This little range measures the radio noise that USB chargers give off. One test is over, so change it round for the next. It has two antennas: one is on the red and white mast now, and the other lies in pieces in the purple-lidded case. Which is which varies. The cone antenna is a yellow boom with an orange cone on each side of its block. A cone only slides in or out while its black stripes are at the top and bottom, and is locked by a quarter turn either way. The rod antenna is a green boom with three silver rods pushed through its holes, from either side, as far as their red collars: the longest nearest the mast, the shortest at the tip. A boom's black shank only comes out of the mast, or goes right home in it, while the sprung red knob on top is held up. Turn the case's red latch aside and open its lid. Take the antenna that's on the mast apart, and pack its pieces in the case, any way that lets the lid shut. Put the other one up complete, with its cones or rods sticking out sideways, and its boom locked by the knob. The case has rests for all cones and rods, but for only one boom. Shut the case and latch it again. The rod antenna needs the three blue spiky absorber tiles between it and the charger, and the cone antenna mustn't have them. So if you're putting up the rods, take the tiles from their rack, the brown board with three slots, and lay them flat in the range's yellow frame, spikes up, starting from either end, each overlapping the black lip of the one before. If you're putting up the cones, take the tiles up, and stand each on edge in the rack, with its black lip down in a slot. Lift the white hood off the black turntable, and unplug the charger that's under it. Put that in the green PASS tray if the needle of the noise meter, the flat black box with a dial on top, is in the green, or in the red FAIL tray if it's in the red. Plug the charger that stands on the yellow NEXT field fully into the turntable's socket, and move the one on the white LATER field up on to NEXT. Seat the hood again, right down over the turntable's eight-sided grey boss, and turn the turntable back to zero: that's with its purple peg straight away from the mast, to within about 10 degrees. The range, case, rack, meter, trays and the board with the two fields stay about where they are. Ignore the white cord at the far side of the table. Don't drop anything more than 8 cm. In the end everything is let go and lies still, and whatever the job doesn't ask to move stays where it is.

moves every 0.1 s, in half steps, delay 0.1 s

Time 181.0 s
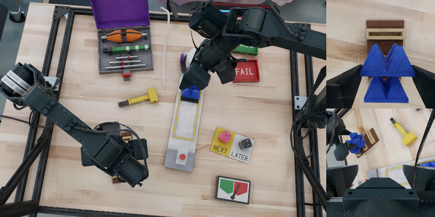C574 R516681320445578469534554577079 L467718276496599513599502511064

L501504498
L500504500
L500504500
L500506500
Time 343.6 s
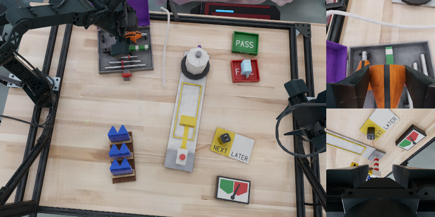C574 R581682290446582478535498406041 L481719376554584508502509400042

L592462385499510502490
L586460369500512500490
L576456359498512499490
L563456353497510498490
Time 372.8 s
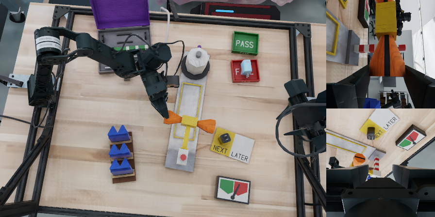C574 R581682290446582478535498406041 L506711301539512409498401486042

L500500500492500502490
hold
hold
hold
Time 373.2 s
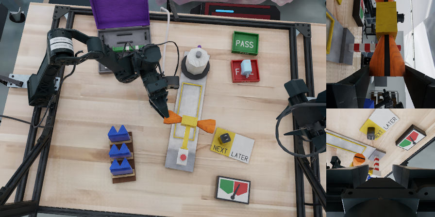C574 R581682290446582478535498406041 L506710301538504408501400496042

hold
hold
L500500500500498500533
L498500499500500500533
L500500500500500500529
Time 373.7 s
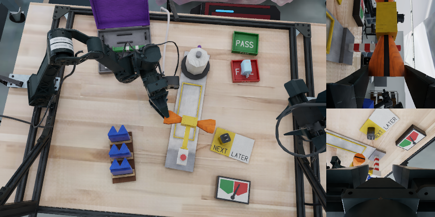C574 R581682290446582478535498406041 L506710301538504408501400496044

L500500500499500502510
hold
hold
hold
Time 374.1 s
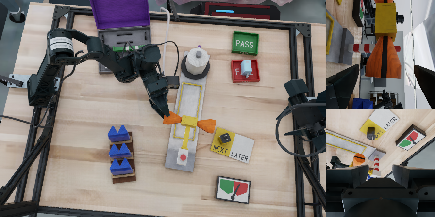C574 R581682290446582478535498406041 L506710301539504408501400496074

hold
L496500507510500499500
L493498512516500496500
L492498514519500495500
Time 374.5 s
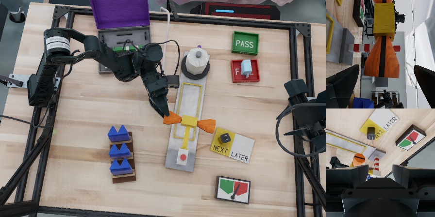C574 R581682290446582478535498406041 L506710302539505408501400495074

L494496513518500494500
L496494511514500497500
L496496511514500497500
L497496510513500498500
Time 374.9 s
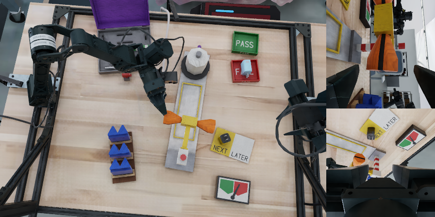C574 R581682290446582478535498406041 L505710304539515409497402482074

L497496510512500496500
L497496510512500496500
L496496507511500497500
L496496507509500496500
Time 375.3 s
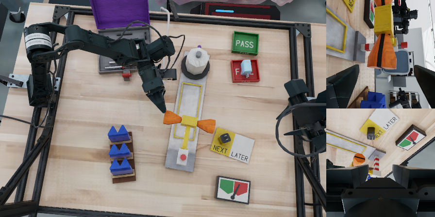C574 R581682290446582478535498406041 L504709306539523411496404474074

L498498508509500496500
L498498508511500497479
L498496508511500497479
L495496509511498497486
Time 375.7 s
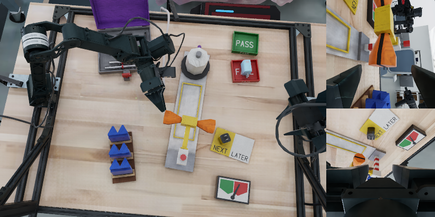C574 R581682290446582478535498406041 L503709308539528412494406467061

L497496510512500496500
L497498510511500497500
L500496504507500497500
hold
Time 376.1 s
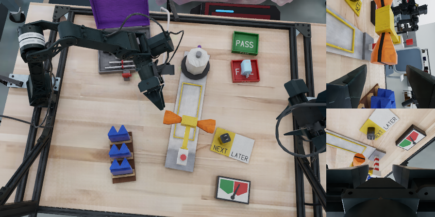C574 R581682290446582478535498406041 L502708310540533415491409460053

hold
hold
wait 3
L502500508501496503500
L506496529507488509500
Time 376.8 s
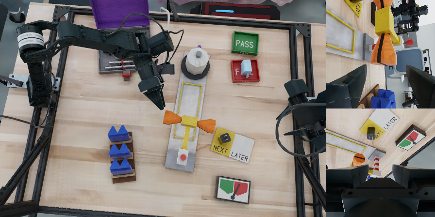C574 R581682290446582478535498406041 L502708310540534415492409460053

L509488559517476515500
L507480586526464523500
L496474607529454529500
L479468620530448535500
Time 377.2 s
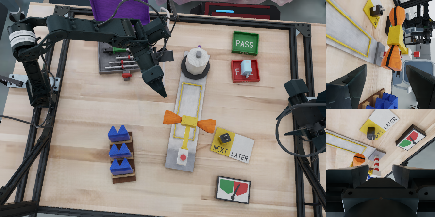C574 R581682290446582478535498406041 L503705323549550429511415448053

L462464624529446536500
L444460620530446535500
L433460607527450533500
L430464589523456528500
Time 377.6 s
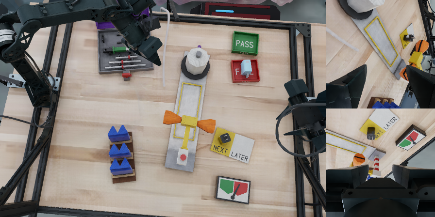C574 R581682290446582478535498406041 L495698347554575461550435443053

L439472566517466522500
L461480537511480513500
L485490514506492506500
L498498503
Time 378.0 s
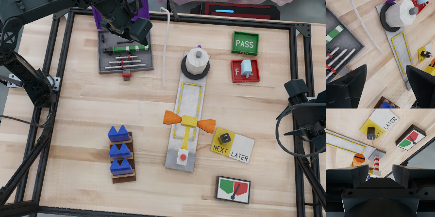C574 R581682290446582478535498406041 L485692358549585480568449448053

hold
hold
hold
L499500509501496503500
L497500536507486509500
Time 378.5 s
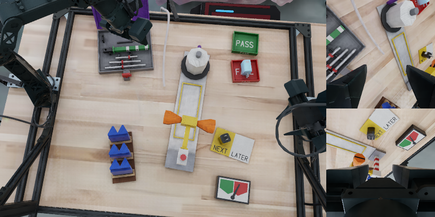C574 R581682290446582478535498406041 L485692358548585481569449448053

L493498570514472515500
L483498602519460523500
L471496625525452529500
L460490637528446531500
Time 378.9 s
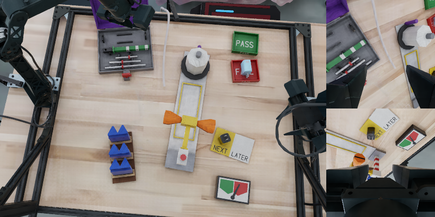C574 R581682290446582478535498406041 L482692373539592499584464459053

L449484639530444532500
L439480632530444532500
L433478619529448529500
L438478598526456523500
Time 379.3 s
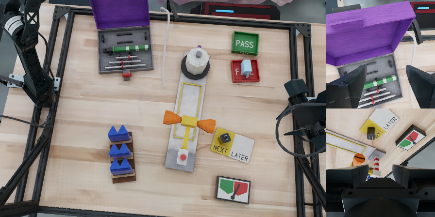C574 R581682290446582478535498406041 L474690397516595526598487485053

L451480573520466517500
L470486542513480510500
L486494515506492506500
L496500502
